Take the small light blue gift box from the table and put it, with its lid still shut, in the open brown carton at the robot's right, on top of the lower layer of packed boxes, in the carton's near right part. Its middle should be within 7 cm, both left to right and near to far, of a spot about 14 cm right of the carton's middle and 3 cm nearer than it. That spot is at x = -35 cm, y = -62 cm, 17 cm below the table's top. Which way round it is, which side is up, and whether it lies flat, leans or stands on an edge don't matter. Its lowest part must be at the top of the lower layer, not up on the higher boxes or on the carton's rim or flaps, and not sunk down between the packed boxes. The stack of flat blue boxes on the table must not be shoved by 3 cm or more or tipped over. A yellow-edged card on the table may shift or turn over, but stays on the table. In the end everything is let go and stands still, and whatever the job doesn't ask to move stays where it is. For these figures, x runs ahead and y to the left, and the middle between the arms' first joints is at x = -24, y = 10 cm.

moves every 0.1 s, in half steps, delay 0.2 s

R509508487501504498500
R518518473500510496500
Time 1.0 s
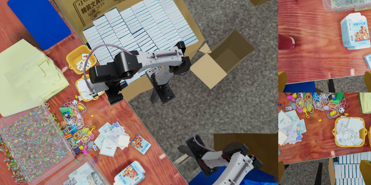C579 R465740296461589477451502587094 L530739182459588477451500587094

R536534447499524493500
R550540429497538492500
R566550414495560488500
R568556409496578487500
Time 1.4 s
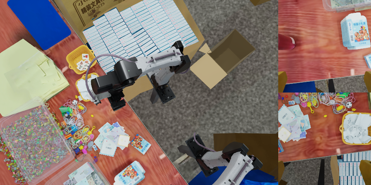C579 R470746288467592479451502587094 L530739182459588477451500587094

R568566405495594484500
R563576402496606482500
R561586401497610479500
R563588402497612479500
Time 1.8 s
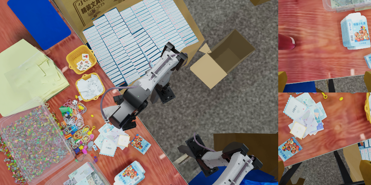C579 R484757270472595489474504597094 L530739182459588477451500587094

R564586400494608481500
R563584393492604485500
R557576397487590487500
R549574404486578488500
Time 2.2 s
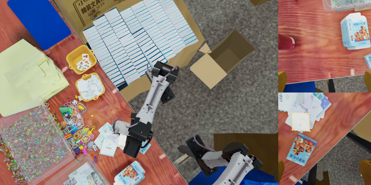C579 R496775254484598507521497598094 L530739182459588477451500587094

R536562429489560490500
R528554445490546493500
R514538463491532495500
R508530479495520497500
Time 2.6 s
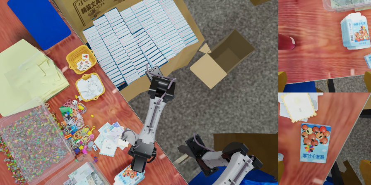C579 R503790241492599509552496585094 L530739182459588477451500587094

R505520494498512499500
R505514498501506498500
R504508496
R504508496
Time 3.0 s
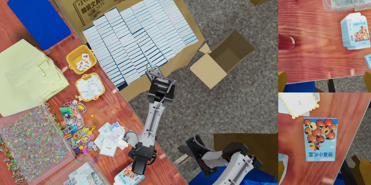C579 R504793238493600507559498580094 L530739182459588477451500587094

R503508495
R503506495
R502504496
R502502496
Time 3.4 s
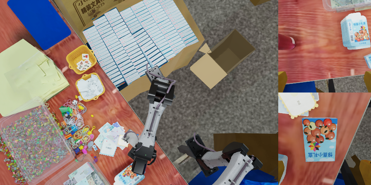C579 R504794238494600507560498580094 L530739182459588477451500587094

hold
hold
hold
hold
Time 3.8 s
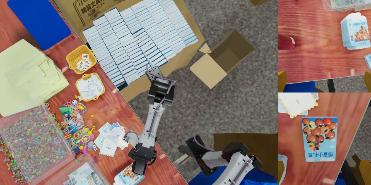C579 R504795238494600507561498579094 L530739182459588477451500587094

R496516498
R494532499
R490560506
R487578512
R488576514
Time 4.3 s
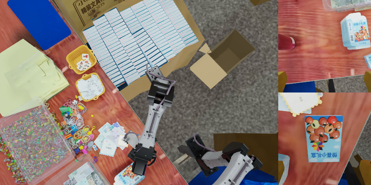C579 R504798236493600505561500579094 L530739182459588477451500587094

R491566518
R490548515
R491538513
R494530512
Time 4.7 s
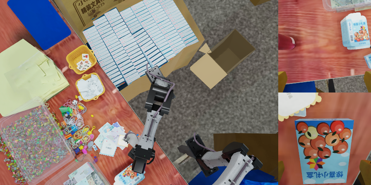C579 R503809237494600505561500579094 L530739182459588477451500587094

R494526512
R494516512503496499466
R495510511503496499466
R493504510503496499485
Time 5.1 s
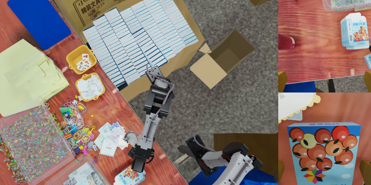C579 R503814237494600506561499579085 L530739182459588477451500587094

R494502508502496501495
R494502508502498501495
R493502510502498501495
R494502508502498501505
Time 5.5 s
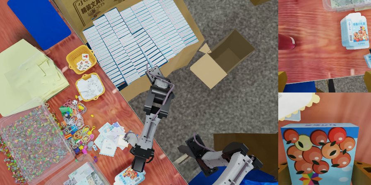C579 R503814237494600506561499579065 L530739182459588477451500587094

R494502508
R494502508
R494502508
R494502508
R494502508
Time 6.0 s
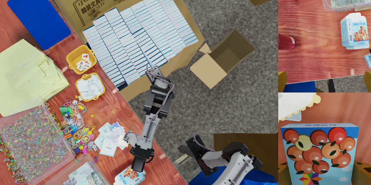C579 R503814237494600506560499580065 L530739182459588477451500587094

R494502508
R495502509
R495502509
R495502509
R495502509
R494502508
R494502508
R495484509
R495468509
R494428504
R494390499
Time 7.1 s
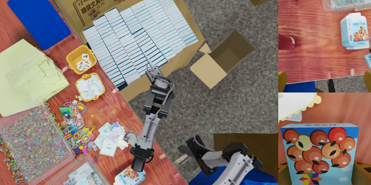C579 R503814238494600506560499580065 L530739182459588477451500587094

R476352499487502504500
R459332511478502509500
R442366558478504509500
R432412591480504508500
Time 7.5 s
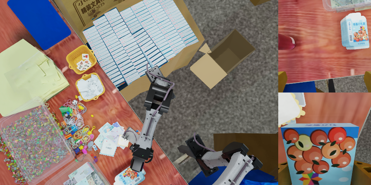C579 R503803244497599515560490579065 L530739182459588477451500587094

R431452624490504506500
R434474635496504504500
R434478635496502504500
R432476634495500506500
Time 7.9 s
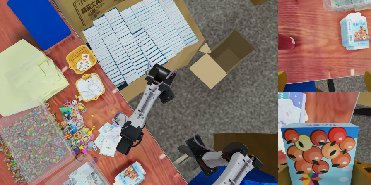C579 R492791261497600509566495575065 L530739182459588477451500587094

R430476633495498506500
R432478634495498506500
R436480636496496507500
R439482637496496507500
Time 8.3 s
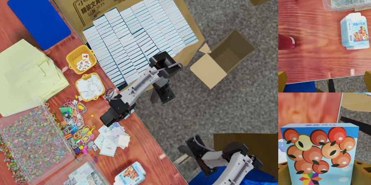C579 R480790286499600508572495569065 L530739182459588477451500587094

R449482640498494508500
R455484641498496508500
R466486642498494508500
R472488645499496506500
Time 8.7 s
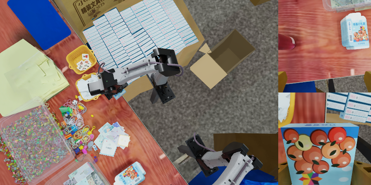C579 R470790311500600507577496563065 L530739182459588477451500587094

R481492645499496506500
R482494646499496506500
R486490648498496508500
R492488648500496509500
